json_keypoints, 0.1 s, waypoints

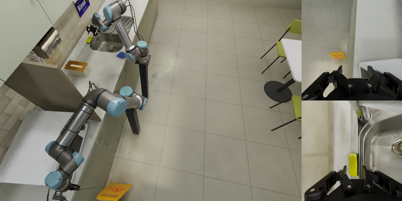R 714 -497 82, 53 1 -85, -85 -1 -53, 58. L 161 1072 178, 15 18 -97, 98 7 16, 87. Camera -353 928 1293, 10 -47 -87, -98 -21 0
{"right": {"points": [650.8, -498.3, 183.7, 747.5, -496.7, 102.7, 681.1, -497.7, 61.2]}, "left": {"points": [143.0, 1050.3, 294.6, 213.9, 1075.1, 186.6, 108.1, 1068.0, 169.0]}}

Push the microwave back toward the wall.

{"right": {"points": [651.2, -497.7, 184.4, 747.5, -496.8, 102.8, 681.0, -497.8, 61.7]}, "left": {"points": [140.4, 1047.9, 296.8, 210.7, 1072.7, 188.4, 104.7, 1065.4, 171.4]}}
